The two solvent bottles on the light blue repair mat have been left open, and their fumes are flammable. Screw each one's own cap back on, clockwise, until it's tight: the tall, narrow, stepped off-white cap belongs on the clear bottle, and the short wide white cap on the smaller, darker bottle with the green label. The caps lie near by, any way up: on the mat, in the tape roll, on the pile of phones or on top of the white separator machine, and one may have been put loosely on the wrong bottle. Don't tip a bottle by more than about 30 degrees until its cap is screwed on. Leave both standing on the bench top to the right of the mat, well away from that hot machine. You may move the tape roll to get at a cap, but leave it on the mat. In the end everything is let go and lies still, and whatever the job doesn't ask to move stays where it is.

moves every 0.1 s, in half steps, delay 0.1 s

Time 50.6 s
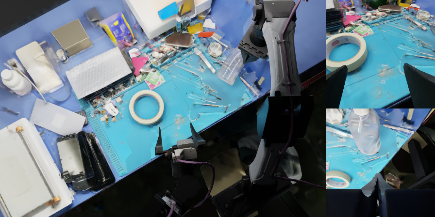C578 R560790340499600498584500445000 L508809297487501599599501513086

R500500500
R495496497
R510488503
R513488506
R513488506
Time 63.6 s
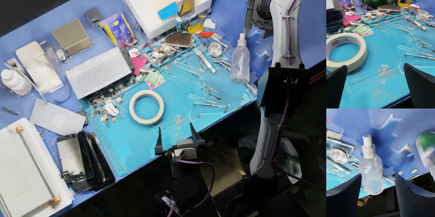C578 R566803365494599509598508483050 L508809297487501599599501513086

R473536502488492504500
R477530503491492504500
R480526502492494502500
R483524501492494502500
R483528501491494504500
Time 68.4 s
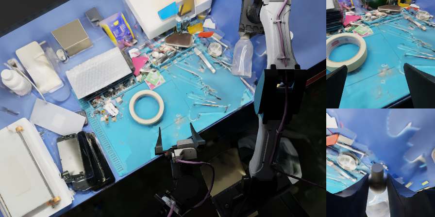C578 R560804366493597523599510488026 L508809297487501599599501513086

R511448497538504488490
R513458498538504488490
R514468499538504488490
R516474500538504488490
R516476500538506488490
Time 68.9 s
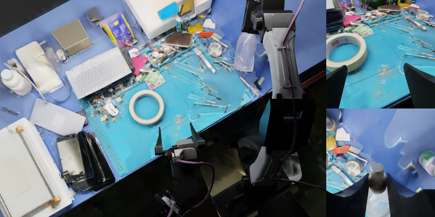C578 R561793367498585552599509490026 L508809297487501599599501513086

R518480501538504488490
R520484502538504488490
R521490504536504487490
R523496505534504486490
R525500506534504486490
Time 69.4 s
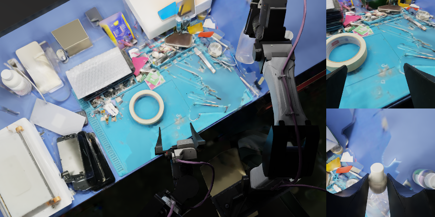C578 R563786370503562578599508490026 L508809297487501599599501513086

R525500506535504484490
R525504506535506484490
R527508505535506484490
R529516506533506485490
R529522506533506485490
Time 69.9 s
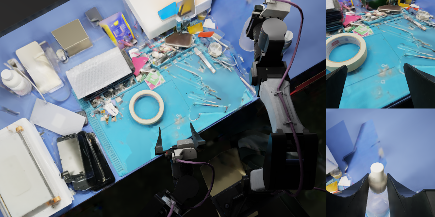C578 R566781373508527596599506490026 L508809297487501599599501513086

R530528509533506485490
R530548509525506485490
R529568506507508488490
R528570503502508489490
R526556507506508490490
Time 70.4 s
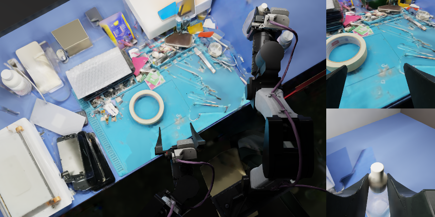C578 R567780374509500600600504491026 L508809297487501599599501513086

R528556508508508491490
R526562507501508491490
R524558503495508492490
R522546502494508494490
R521540504491508495490
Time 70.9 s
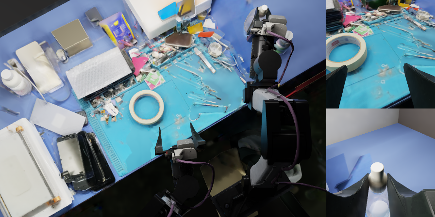C578 R568783375510490599600502490026 L508809297487501599599501513086

R521540504490506497490
R521540504490506497490
R520540502490506497490
R515530502493504496490
R508514502
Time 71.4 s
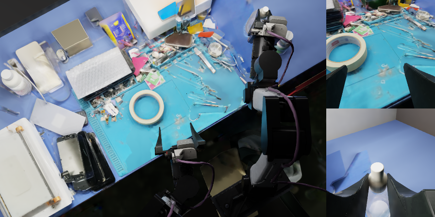C578 R570786375511493599599501489026 L508809297487501599599501513086

R506504501
hold
hold
hold
hold
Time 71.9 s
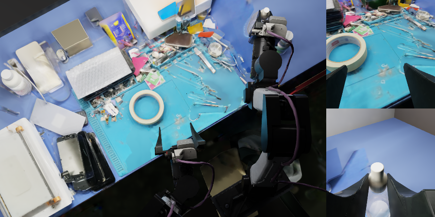C578 R570788375512494599599500488026 L508809297487501599599501513086

hold
R499504502
R500508500
R500516500
R500518500
R500522500
R499518497
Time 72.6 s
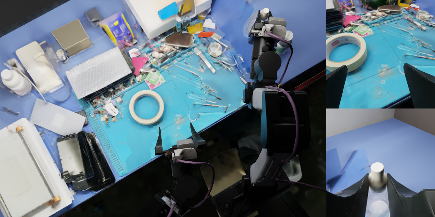C578 R571789375512492599599500488026 L508809297487501599599501513086

R499518497
R499518497
R499520497
R500516496
R500510496
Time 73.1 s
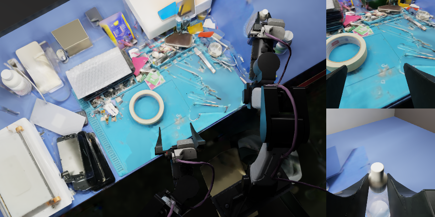C578 R571792376512492599599500488026 L508809297487501599599501513086

R500508496
R498508496
R498508496
R498508496
R498506496
R499504497
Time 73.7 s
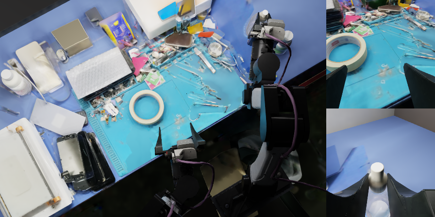C578 R571793375512493599599500488026 L508809297487501599599501513086

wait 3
R498502499
R498506499
R497508501
R499510502
R499510502
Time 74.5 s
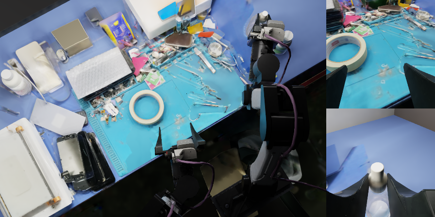C578 R571793375512492599599500488026 L508809297487501599599501513086

R499512502
R499510502
R498512499
R498510499
R498512499
R500510500
R500500500500500500490
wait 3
R500500500500500500528
R500500500500500500528
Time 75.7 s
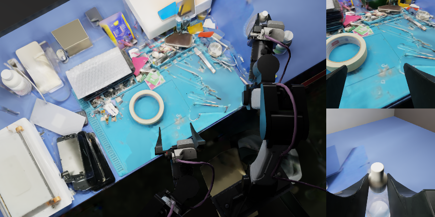C578 R571793375512492599599500488029 L508809297487501599599501513086

R500500500500500500523
R500494500
R500494500
R500494500
R500494500
R500494500
R500494500
R499494497
R500494496
R499490483
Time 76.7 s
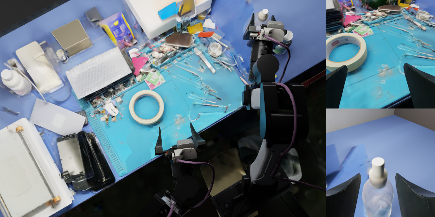C578 R571795375512493599599500488052 L508809297487501599599501513086

R496484472
R494468459
R491450453507500500500
R494454468507500500500
R495450466507500500500
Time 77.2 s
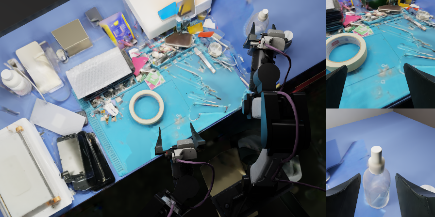C578 R571791367513493599599500487052 L508809297487501599599501513086

R492452460
R491446457
R490442466507500500500
R491462480
R492480490
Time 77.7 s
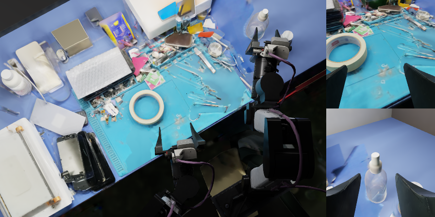C578 R570783360513492599599500487052 L508809297487501599599501513086

R493492496
R493496496
R492494498
R494492499
R497494498
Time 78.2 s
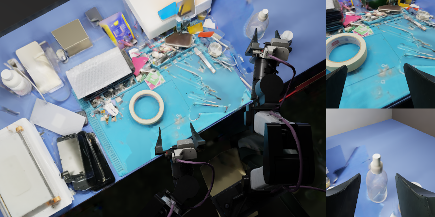C578 R570783359513492599599500487052 L508809297487501599599501513086

R498496499
hold
hold
hold
hold
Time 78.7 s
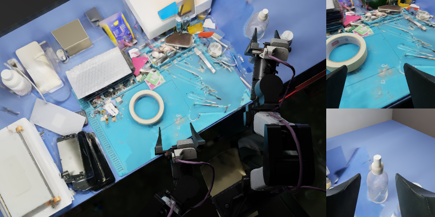C578 R569782359513491599599500487052 L508809297487501599599501513086

hold
hold
hold
hold
hold
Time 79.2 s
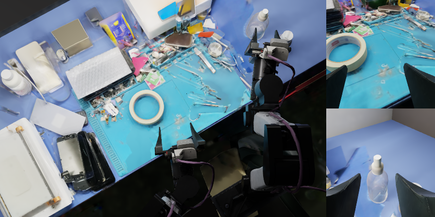C578 R569782359513491599599500487052 L508809297487501599599501513086

hold
hold
hold
hold
hold
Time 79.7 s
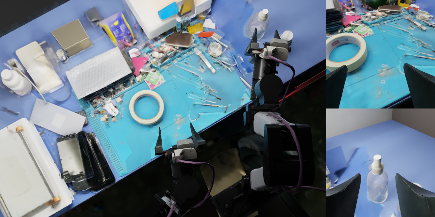C578 R569782359513491599599500487052 L508809297487501599599501513086

done
